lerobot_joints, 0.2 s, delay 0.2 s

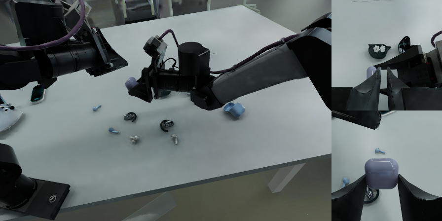R joints 55 147 101 46 -30 4, 320 202 105, 10 100 0, 99 -10 -6, 46. L joints -34 63 33 12 -16 -31, 318 219 192, 91 -29 -30, -15 -90 41, 8. Camera -85 -7 427, 68 21 -70, 19 -98 -10
{"right_j1.pos": 54.7, "right_j2.pos": 147.3, "right_j3.pos": 101.3, "right_j4.pos": 46.4, "right_j5.pos": -29.5, "right_j6.pos": 3.7, "right_grip.pos": 52, "left_j1.pos": -34.0, "left_j2.pos": 63.2, "left_j3.pos": 33.3, "left_j4.pos": 11.7, "left_j5.pos": -15.5, "left_j6.pos": -30.8, "left_grip.pos": 10}

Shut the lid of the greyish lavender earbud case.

{"right_j1.pos": 54.3, "right_j2.pos": 147.8, "right_j3.pos": 101.3, "right_j4.pos": 46.3, "right_j5.pos": -29.9, "right_j6.pos": 3.8, "right_grip.pos": 29, "left_j1.pos": -35.0, "left_j2.pos": 48.7, "left_j3.pos": 24.0, "left_j4.pos": 10.6, "left_j5.pos": -19.4, "left_j6.pos": -29.4, "left_grip.pos": 11}
